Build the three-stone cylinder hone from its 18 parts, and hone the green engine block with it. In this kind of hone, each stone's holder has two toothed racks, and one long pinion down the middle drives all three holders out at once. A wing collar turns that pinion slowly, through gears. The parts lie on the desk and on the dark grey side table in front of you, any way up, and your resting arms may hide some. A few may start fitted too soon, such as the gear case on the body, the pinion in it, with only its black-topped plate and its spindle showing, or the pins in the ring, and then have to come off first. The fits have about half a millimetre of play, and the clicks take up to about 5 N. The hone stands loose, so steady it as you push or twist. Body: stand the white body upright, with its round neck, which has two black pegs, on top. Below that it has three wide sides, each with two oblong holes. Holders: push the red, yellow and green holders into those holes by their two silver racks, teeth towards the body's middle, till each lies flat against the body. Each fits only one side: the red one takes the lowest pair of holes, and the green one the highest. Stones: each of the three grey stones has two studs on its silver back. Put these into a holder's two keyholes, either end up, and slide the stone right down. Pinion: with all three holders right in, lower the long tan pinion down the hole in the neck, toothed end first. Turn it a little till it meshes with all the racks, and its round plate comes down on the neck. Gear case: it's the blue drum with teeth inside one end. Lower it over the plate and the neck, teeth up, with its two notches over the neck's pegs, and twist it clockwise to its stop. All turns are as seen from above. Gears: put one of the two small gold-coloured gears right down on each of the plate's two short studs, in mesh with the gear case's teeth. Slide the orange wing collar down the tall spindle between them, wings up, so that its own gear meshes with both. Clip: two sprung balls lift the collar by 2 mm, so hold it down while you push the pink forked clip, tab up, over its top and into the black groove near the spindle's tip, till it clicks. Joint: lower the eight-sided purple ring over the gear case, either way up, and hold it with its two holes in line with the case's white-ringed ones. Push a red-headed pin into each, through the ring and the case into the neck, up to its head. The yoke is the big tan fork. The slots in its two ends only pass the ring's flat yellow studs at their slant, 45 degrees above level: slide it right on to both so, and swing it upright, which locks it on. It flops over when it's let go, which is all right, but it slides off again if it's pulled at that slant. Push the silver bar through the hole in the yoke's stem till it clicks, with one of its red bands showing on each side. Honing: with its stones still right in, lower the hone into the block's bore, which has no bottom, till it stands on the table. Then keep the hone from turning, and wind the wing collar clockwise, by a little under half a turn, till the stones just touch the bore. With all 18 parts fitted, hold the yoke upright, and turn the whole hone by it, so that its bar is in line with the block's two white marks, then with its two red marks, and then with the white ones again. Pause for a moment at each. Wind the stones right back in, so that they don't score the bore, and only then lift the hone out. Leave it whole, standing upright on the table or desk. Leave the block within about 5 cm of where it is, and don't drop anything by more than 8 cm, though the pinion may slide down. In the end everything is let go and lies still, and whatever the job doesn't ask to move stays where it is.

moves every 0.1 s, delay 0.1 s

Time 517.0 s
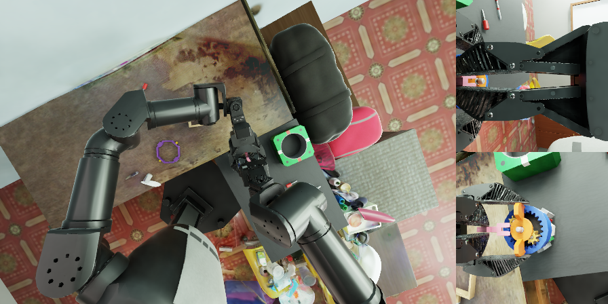C596 R517671231494597525403500476008e560576156 L522675211524525406403501475075e431627250

R501506493 L499505500
R502507494 L499505500
R502505494 L499505500
R502503493 L499505500
R502501494e505507496 L499505500
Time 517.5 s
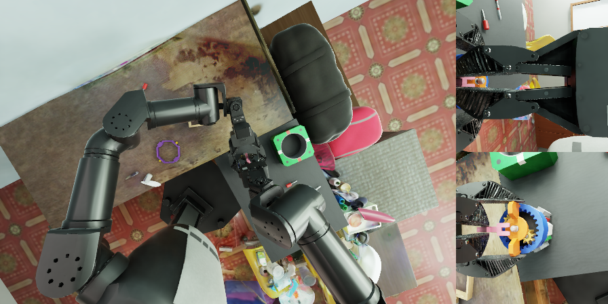C596 R517673229494597525403500477008e561577155 L522675211524525406403501475075e431627250

R502501493e506508496 L499505500
R500500494 L499505500
R500500495 L499505500
R500500497 L499505500
L499505500
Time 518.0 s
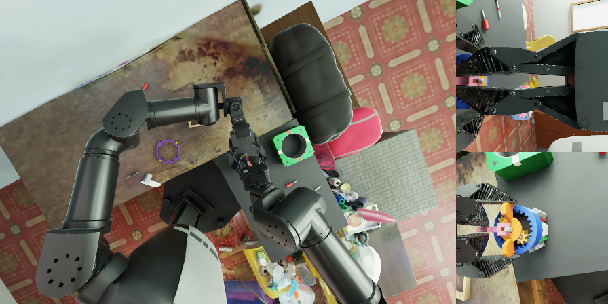C596 R518673227494597525403500477008e563579153 L522675211524525406403501475075e431627250

L499505500
L499505500
L499505500
L499505500
L499505500
L499505500
L499505500
L499505500
L499505500
L499505500
R500500499 L499505500
R501499498 L499505500
R501500496 L499505500
R501500495 L499505500
R501500494 L499505500
R501500495500500499493 L499505500
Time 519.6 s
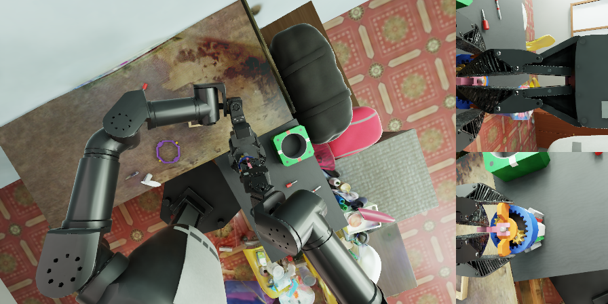C596 R519673225494597525403500477008e564579152 L522675211524525406403501475075e431627250

R501500498 L499505500
R500501498 L499505500
L499505501
L499505501
L499505500
L499505501
L499505501
L499505501
L499505501
L499505501
L499505501
L499505501
L499505501
L499503500
L500500500500500500490
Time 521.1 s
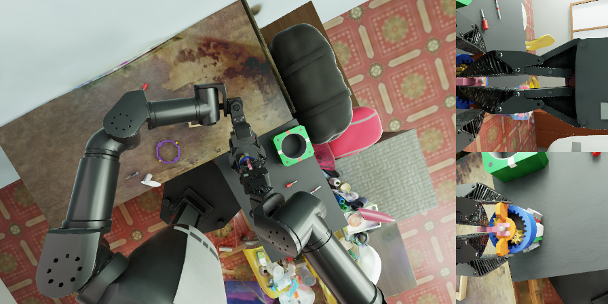C596 R519673224495597525403501477008e565579151 L522675211524525406403501476075e431627250

R500500500500500500514 L500500500500500500514
R500500500500500500510 L500500501500500500511
R500500500500500500507 L500500501500500500509
R500498503
R500498503
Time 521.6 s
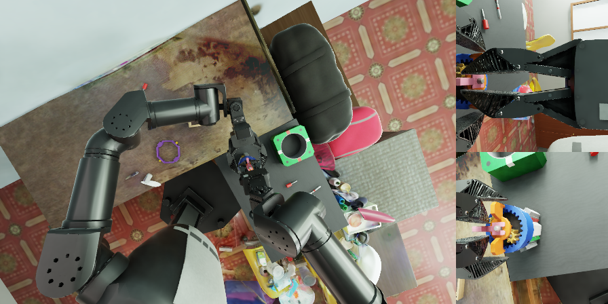C596 R519674223495597524403501476017e565579151 L522676211524525406403501475085e431627250

R500498503
R500498503
R501495500 L499498505
R501491499 L498497509
R501487497 L498497513
R500486497 L497496515
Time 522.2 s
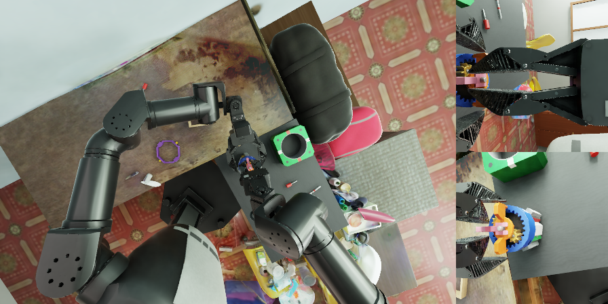C596 R519671223494597525403500477017e565578151 L521675213523525406403500476085e431627250

R501489497 L498496512
R498493497501498500500 L498496512502499500500
R495496496501496500500 L497497515504499501500
R494497496500496500500 L495497517504499501500
R494497497500496500500 L495497515503499501500
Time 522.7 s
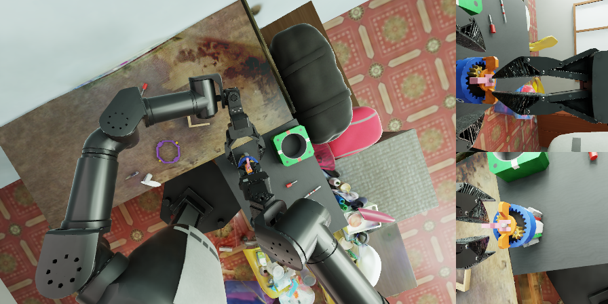C596 R517668222493597525403500474017e565576149 L519674219524528407403501475085e430625251

R494497498501497500500 L495499514503499501500
R492500497501497500518 L495499514504499501500
R491502496501496500518 L495499515504498502500
R490503496501495501514 L495498515504498502500
R489504496500495501505e502510501 L495498515505499502500
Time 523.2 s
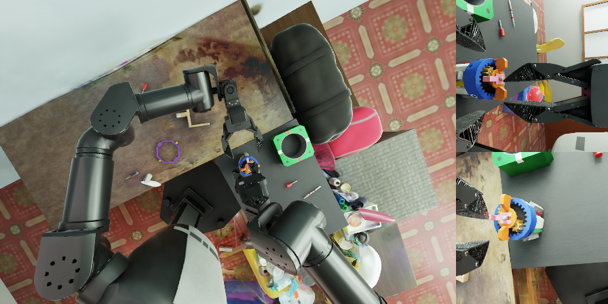C596 R513667221492596526405500468032e565576149 L517673226525534409404500474085e428622253

R490504496500496501500e502510502 L494499515505499501500
R488504497501496501500 L494498515505499501500
R489503496501495501500 L494499514504499502500
R488505496501495501500 L495498513504499502500
R488506496501496501500 L494500514505498502500
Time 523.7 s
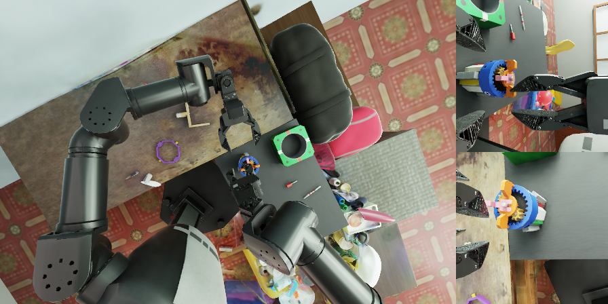C596 R509669219488596527408500461034e565579150 L514672232525541413404500472085e426618254

R486507495501495502500 L494499515505498501500
R486506496501495502500 L494498515505498501500
R487506496501496501500 L494499515505499502500
R487506496501496501500 L494499515505499502500e497488503
R487507496501495501500 L494499515505498502500
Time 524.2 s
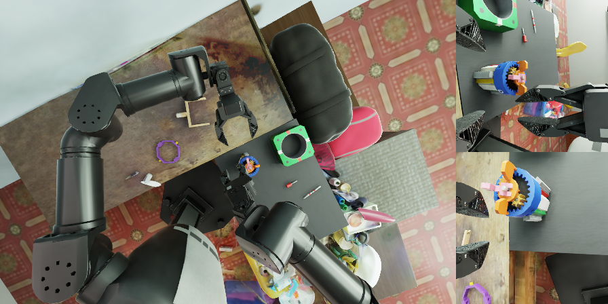C596 R502672218484595528411499454034e566583151 L512672239526549417405499470085e423615255

R488506496501495502500 L494499515505498502500
R487506496501496502500 L495499514504499501500
R486506497502497502500 L495499514504499501500
R485507496502496502500 L494499516505498502500
R486507496501496501500 L493498516505498502500
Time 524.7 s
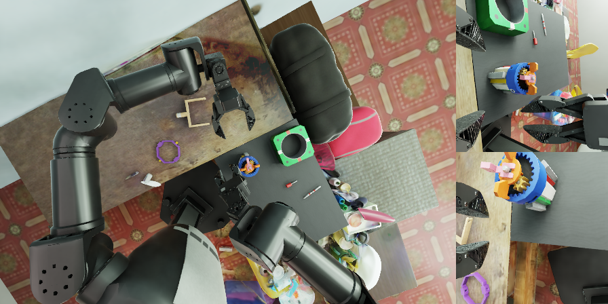C596 R496675217479593530415498448034e566586152 L509672246526556422405499468085e422611256

R486507496501496501500 L494498515505498502500
R485507496502496502500 L494499515505499502500
R485507496502496502500 L495498515505499501500
R487506496501496502500 L495499514504498501500
R486505497502496502500 L495499511503498501500
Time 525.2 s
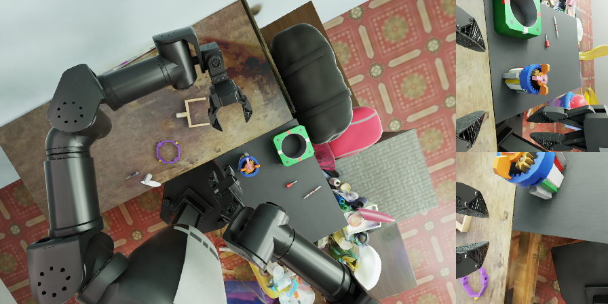C596 R490678216475592531418497442034e565590153 L506671253526564427406499466085e420608257

R486505497502497502500 L496500509503499501500
R484506496502497502500 L497499508503499501500
R485506497502497502500 L497499508
R485507496502497502500 L497499508502499501500
R485507496502497502500e499515500 L496500508503499501500e499492501
